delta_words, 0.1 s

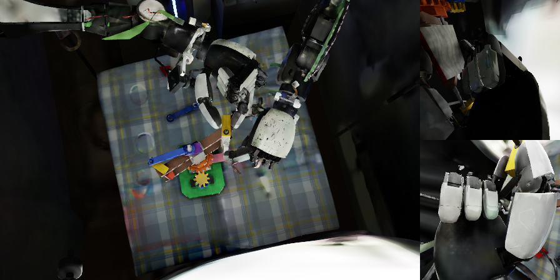R 29 820 198, 1 46 -89, -100 2 -1, 14, tips 39 94 70, 40 53 75, 22 77 8, 37 76 -6, 51 75 -20. L 39 968 193, -98 20 -7, 6 -2 -100, 44, tips 44 -104 69, 42 -33 71, 27 -70 9, 41 -69 -5, 55 -66 -17. Camera 1104, 0 98 20, 100 0 0

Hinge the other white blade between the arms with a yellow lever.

R down 5 tipaway 0 close 14t500500500i500499500 L right 0 tipaway 0 close 15t500500500i500500500
